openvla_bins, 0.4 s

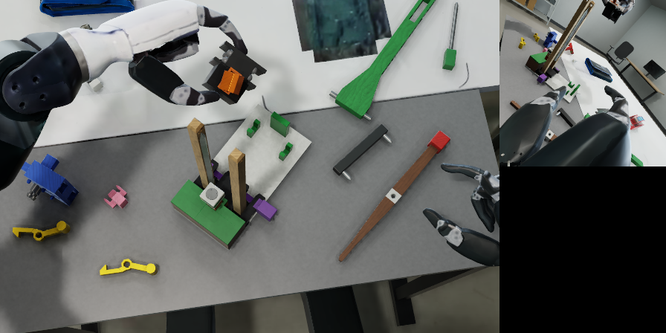R 233 33 846, -90 -35 25, 24 -90 -37, 54, tips 20 84 175, 23 155 191, 2 93 123, -16 98 125, -34 101 121. L -27 -101 750, 76 45 47, 52 -85 -2, 50, tips 12 84 171, 14 152 182, 20 94 118, 37 92 111, 53 94 119. Camera 1018, 0 -27 -96

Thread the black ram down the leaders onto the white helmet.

143 148 131 113 123 137 168 128 128 128 128 128 128 128 128 128 128 128 128 128 128 128 121 154 110 83 147 137 2 128 128 128 128 128 128 128 128 128 128 128 128 128 128 128
